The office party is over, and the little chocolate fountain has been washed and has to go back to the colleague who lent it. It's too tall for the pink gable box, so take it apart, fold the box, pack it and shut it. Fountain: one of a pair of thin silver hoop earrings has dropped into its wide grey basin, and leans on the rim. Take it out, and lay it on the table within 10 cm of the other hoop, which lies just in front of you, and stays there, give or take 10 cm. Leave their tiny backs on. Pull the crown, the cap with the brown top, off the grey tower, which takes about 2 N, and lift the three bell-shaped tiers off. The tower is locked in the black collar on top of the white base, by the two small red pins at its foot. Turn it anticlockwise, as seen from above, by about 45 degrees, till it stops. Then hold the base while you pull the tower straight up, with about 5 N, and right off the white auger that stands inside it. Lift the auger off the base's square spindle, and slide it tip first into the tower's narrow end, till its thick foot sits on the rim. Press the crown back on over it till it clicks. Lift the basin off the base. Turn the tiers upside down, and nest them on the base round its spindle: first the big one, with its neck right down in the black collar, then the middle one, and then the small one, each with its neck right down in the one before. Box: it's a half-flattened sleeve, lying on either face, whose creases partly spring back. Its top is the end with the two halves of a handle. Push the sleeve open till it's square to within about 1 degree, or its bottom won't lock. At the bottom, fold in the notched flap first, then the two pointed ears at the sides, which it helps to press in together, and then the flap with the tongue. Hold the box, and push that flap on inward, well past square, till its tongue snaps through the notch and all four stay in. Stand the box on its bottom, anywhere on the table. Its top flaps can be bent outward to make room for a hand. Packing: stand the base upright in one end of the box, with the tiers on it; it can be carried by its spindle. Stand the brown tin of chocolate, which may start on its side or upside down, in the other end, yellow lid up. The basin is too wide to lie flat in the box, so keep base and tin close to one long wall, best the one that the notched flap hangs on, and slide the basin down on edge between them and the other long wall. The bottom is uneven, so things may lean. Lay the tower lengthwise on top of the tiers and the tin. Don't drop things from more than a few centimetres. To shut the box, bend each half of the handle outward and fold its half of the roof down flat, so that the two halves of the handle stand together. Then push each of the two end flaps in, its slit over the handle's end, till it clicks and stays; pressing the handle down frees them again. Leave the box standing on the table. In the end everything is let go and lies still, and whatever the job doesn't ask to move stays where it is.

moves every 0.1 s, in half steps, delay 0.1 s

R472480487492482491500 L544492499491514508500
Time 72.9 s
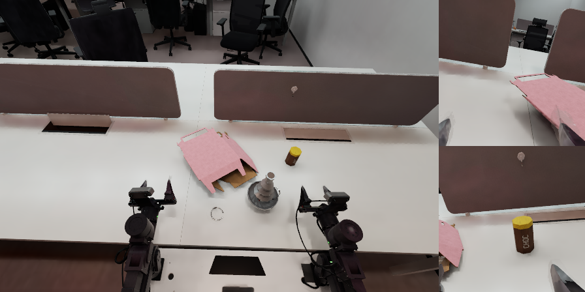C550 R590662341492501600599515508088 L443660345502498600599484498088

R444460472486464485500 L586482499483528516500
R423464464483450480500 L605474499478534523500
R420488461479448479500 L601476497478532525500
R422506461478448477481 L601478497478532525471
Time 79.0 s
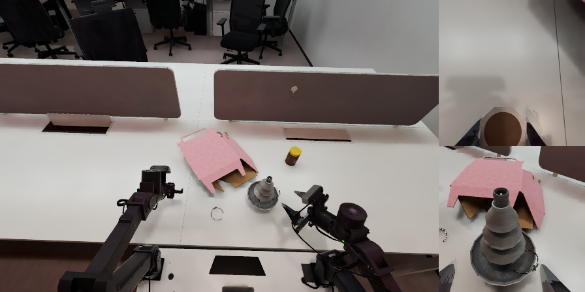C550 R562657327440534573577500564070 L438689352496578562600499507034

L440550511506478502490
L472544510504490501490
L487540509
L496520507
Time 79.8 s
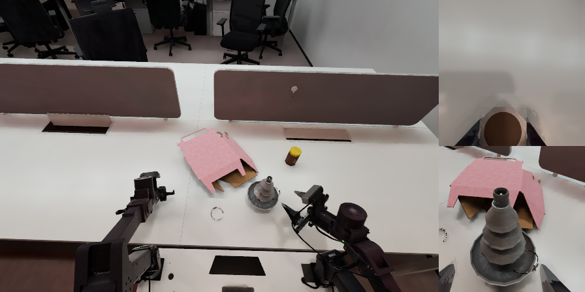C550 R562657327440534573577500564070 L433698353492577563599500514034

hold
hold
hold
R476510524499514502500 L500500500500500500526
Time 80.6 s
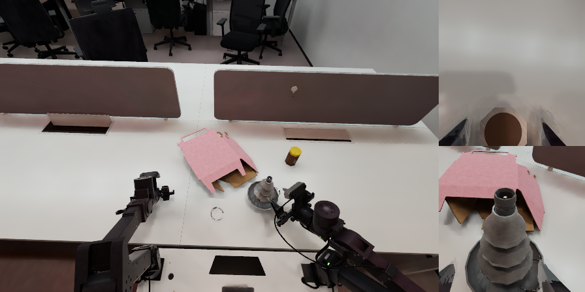C550 R551664337453537580586499551070 L432698353492577563599500514059

R474506559506526508500 L503432484
R478502550506514508500 L528412492504508499500
R482500547505506506500 L554416495506516500500
R491492531505504506500 L584420513511524499500
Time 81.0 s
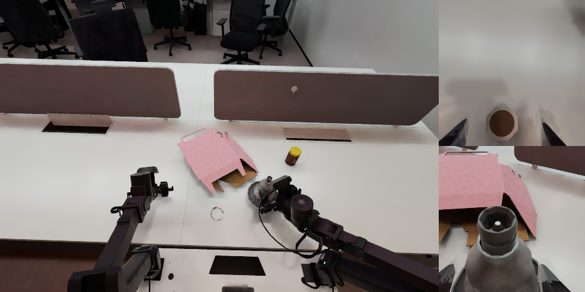C550 R547668347461536585591500542070 L437682353495573568600499508059

R495490511505500506500 L598420528517528499500
R499490502505500504468 L604420536521530498511
R499494502504500501468 L603418540521530498511
R502496501502502501480 L563446528515516498507
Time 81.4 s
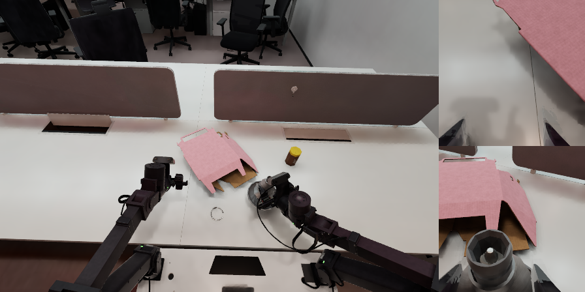C550 R546667348460534585591501542048 L457667359511565575599499486068

R502498501500502500491 L521478513507504498500
R500498500500502500491 L499500502
R500500500500500500490
hold
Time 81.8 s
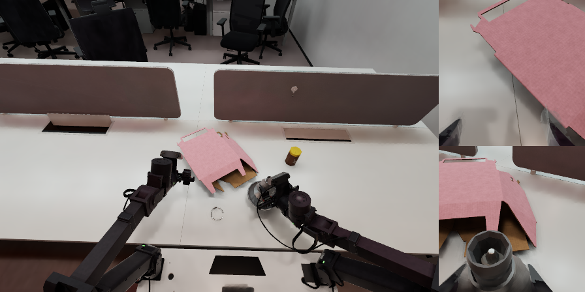C550 R546667348460534585591500542048 L460665360513562577599499484069

hold
hold
hold
R502480501 L528476498507510498500
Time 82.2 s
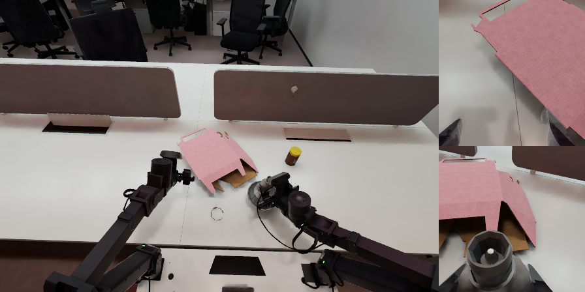C550 R546667348461534585591500542048 L460665360513562577599499484069

R502462499 L557454499514518496500
R501432502 L574440497518524495500
R502416507 L574438497518524495500
R493416515492500519490 L572438497519522493500
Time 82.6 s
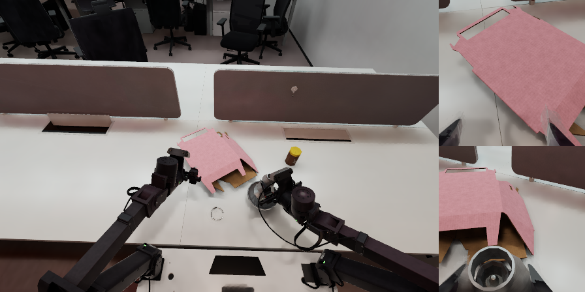C550 R546654349461532586591501541048 L472656360525555580596498471069

R486426519485498535490 L574438497519522493500
R471452527473496567490 L573440499519524493500
R460466534466496592490 L573440499519524493500
R453472538460492605490 L576438498517524493500
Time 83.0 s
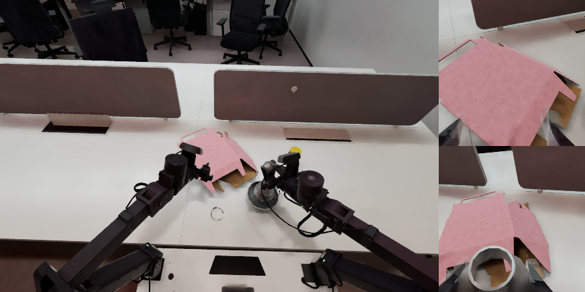C550 R542644356448526581581546537048 L488644359541543580590498456069

R451462537458490611490 L576438496517524493500
R449458537454484609490 L576438496517524491500
R450456535451480606490 L577438494517526491500
R450454533448474603490 L577436494520526489500
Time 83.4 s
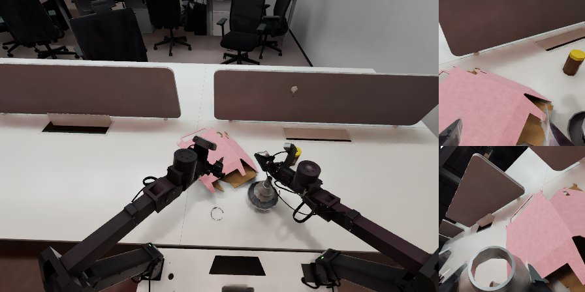C550 R533640364431509572531593518048 L502633359555533577582499443069

R449454528444470600490 L577436494520526489500
R449454524440462593490 L549458496512518493500
R449454522438456588490 L520480498507508498500
R449456518433450582490 L502494499
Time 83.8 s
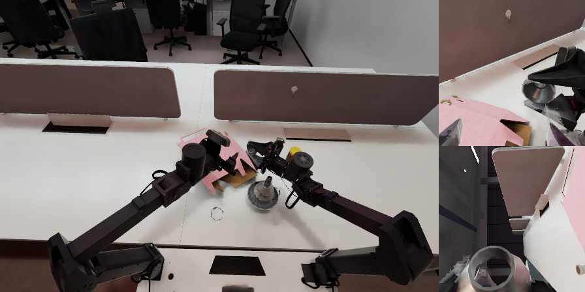C550 R524635370418490556475595480048 L510627358563526574576500435069

R449460516432446580490 L502496499
R469470505457464552490 L502496499
R490480497482484524490 L500496500
R500484494498494506490 L500496500
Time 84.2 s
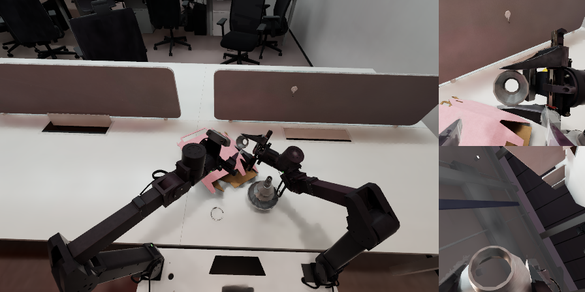C550 R519631372413478545456576452048 L510627358563526574576500435069

R499492496
R499494498
R501496498
hold
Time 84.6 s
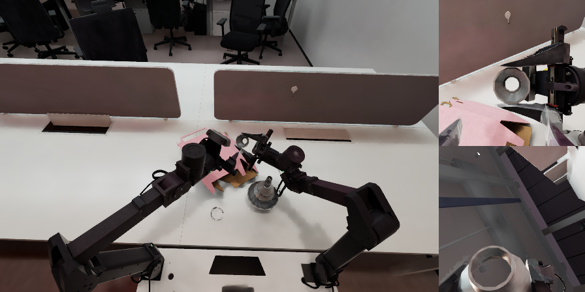C550 R518630372413478544456576452048 L510626358563525574576500435069

hold
hold
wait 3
L519506518
L537514536
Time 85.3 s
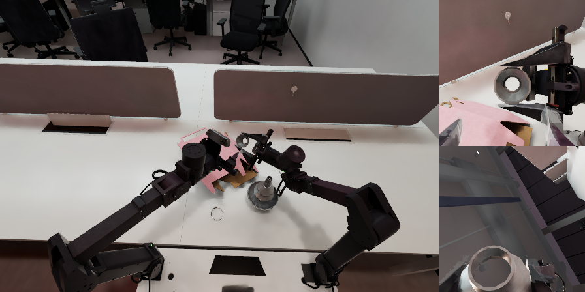C550 R519630372413478543457576452048 L511626359563525574576500435069

L545520545
L545518545
L537510536
L527508529
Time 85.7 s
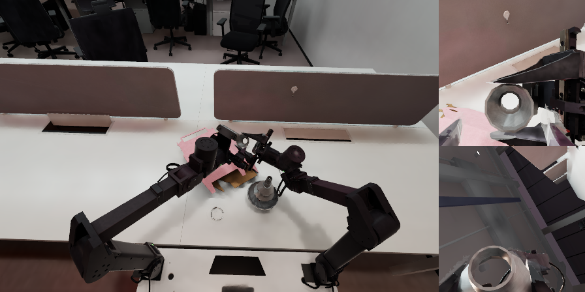C550 R519630372413478543457576452048 L519630368563526574576500435069

L522506525
L523508526
L514508517
L505504506
